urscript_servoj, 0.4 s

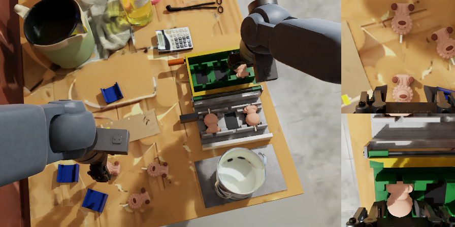R joints -123 -74 62 78 -20 34 -20, 616 -133 31, 25 5 -97, -18 98 1, 43. L joints 88 70 -40 -127 -79 19 28, 315 205 74, 0 0 -100, -100 2 0, 56. Camera 158 -8 868, 35 8 -93, 3 -100 -7
servoj([-2.1506, -1.2970, 1.0772, 1.3571, -0.3417, 0.6002, -0.3504]) # right
rq_move(148) # right
servoj([1.5318, 1.2219, -0.6959, -2.2163, -1.3755, 0.3369, 0.4841]) # left
rq_move(117) # left

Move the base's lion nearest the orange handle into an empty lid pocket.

servoj([-2.0998, -1.2878, 1.0848, 1.3752, -0.3196, 0.6349, -0.3651]) # right
rq_move(115) # left
